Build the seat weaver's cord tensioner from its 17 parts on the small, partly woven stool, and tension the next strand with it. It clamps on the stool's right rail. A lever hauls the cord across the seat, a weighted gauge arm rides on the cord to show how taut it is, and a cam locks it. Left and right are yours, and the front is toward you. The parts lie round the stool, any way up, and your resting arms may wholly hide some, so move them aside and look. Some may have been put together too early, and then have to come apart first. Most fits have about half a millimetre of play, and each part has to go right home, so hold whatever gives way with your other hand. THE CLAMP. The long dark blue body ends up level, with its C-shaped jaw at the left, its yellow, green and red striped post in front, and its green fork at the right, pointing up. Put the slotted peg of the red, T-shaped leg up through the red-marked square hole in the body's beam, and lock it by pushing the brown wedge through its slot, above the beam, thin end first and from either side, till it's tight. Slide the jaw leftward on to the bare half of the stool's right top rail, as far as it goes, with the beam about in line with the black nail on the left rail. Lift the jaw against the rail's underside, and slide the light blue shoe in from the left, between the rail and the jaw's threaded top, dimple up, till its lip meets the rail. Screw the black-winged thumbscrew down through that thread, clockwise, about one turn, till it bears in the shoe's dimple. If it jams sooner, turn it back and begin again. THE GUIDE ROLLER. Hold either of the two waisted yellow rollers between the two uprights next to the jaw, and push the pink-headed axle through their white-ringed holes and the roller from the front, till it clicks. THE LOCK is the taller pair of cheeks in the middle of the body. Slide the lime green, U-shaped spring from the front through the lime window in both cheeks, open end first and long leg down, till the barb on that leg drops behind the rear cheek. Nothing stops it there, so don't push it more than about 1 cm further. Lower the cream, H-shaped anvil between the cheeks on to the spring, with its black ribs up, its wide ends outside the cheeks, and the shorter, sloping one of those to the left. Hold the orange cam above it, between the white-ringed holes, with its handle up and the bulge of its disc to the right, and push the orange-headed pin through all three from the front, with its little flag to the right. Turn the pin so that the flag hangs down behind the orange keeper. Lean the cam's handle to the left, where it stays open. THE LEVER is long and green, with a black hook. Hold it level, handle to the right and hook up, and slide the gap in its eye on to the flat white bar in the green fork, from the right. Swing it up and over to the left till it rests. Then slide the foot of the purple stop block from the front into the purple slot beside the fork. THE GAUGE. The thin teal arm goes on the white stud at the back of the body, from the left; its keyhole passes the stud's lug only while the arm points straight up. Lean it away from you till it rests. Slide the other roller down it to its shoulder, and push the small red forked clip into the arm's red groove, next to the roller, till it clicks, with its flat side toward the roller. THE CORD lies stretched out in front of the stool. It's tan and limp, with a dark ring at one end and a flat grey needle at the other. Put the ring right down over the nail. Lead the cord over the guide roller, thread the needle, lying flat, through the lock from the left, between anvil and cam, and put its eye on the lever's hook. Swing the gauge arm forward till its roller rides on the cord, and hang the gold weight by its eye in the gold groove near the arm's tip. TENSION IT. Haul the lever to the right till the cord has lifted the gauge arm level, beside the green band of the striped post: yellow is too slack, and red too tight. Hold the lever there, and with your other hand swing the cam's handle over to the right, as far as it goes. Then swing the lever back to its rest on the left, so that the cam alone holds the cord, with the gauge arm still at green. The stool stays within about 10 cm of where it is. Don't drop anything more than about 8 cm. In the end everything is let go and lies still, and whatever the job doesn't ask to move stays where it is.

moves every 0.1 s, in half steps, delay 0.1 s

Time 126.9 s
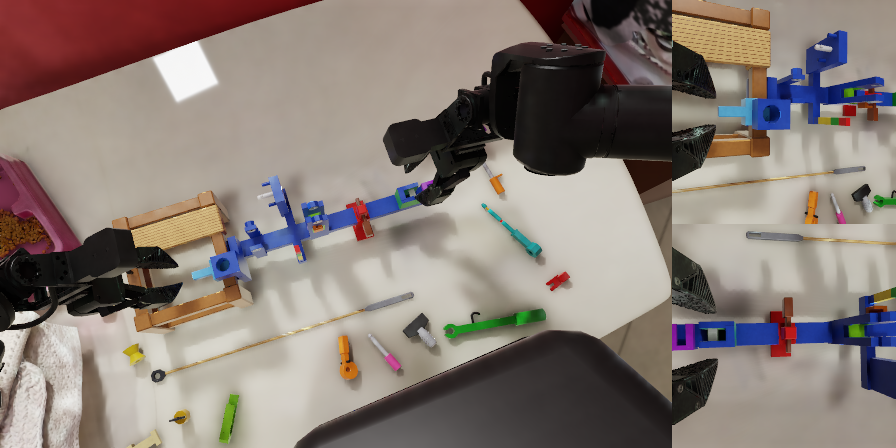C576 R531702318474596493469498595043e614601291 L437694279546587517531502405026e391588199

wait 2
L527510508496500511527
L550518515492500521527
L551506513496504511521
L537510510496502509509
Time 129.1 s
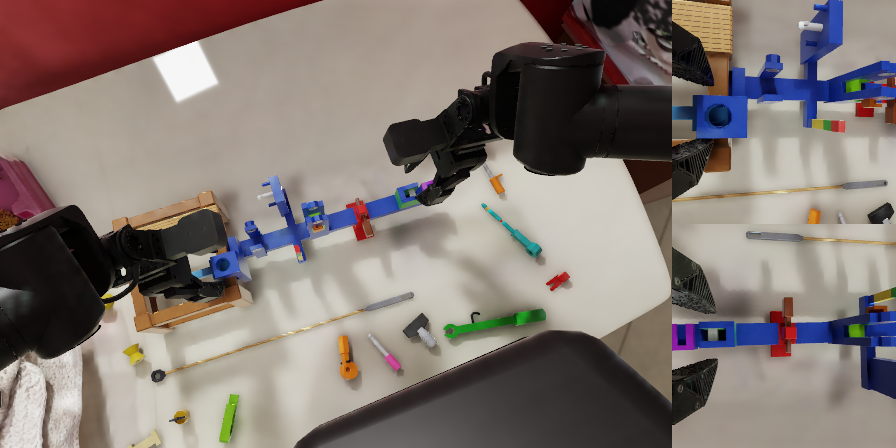C576 R531702318474596493469498595043e614601291 L451705283532594511531500405038e396592219

L500502500500500500493
L500502500500500500495
L498502499500500500495
L498500499500500500495
L498500499500500500505
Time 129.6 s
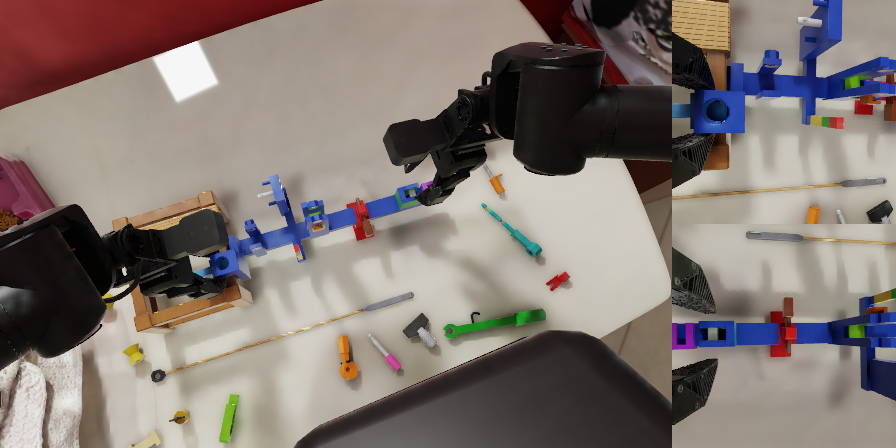C576 R531702318474596493469498595043e614601291 L451705283532594511531500405036e396592219

hold
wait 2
L498500499499500502516
L498500499499500502516
L502500501500500500513
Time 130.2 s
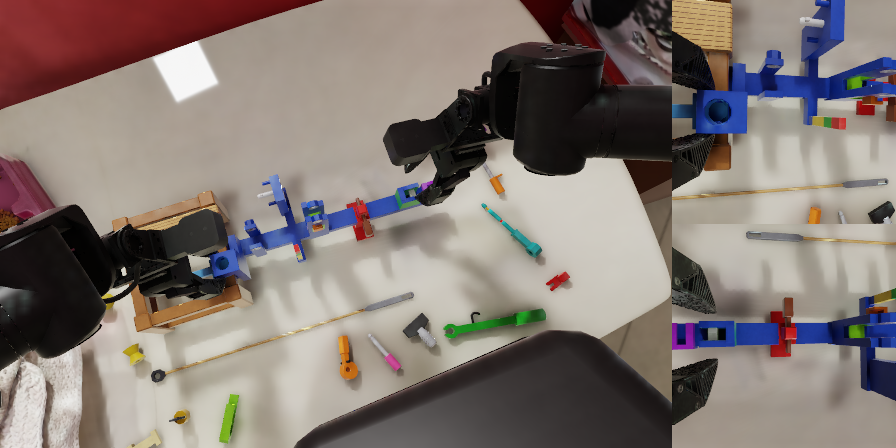C576 R531702318474596493469498595043e614601291 L450705283532594511531500405042e396592219

L504500501500500500506
hold
hold
hold
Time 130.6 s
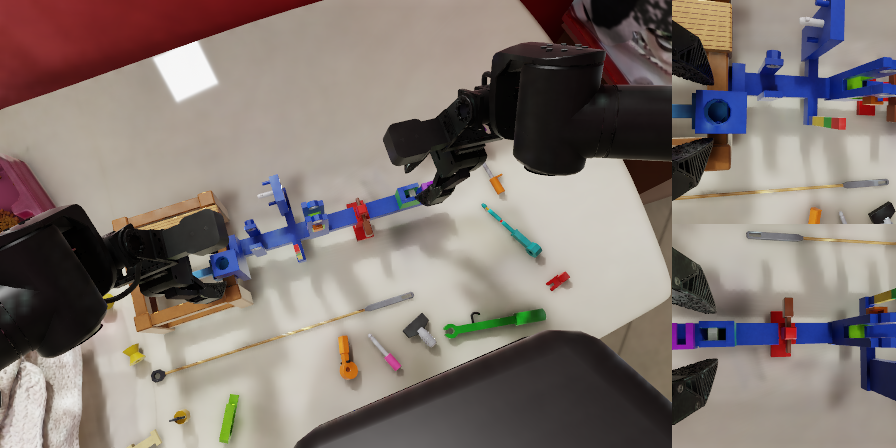C576 R531702318474596493469498595043e614601291 L451705283531594511531500405051e396591219

hold
L503460499500500500519
L503422499500500500519
L496432509500486500539
L496464509497474503530
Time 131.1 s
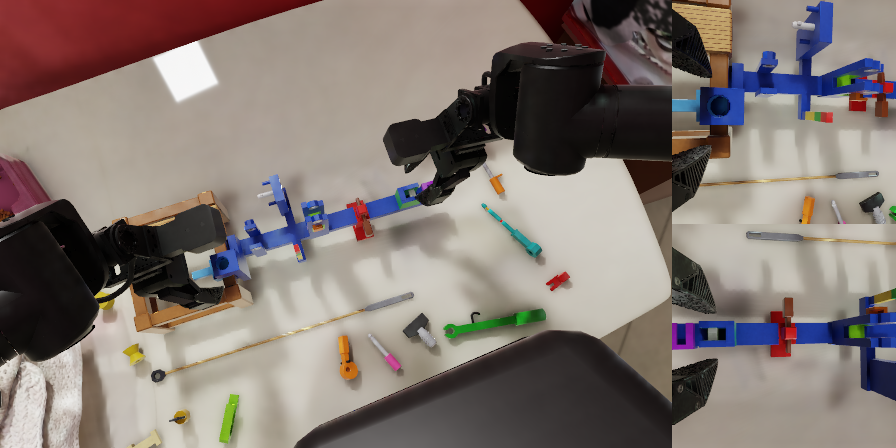C576 R531702318474596493469498595043e614601291 L451696283531594510535499406073e395589217

L497488503494468504521
L501494503494466504509
L501500498494466504500
L502500501492466503500
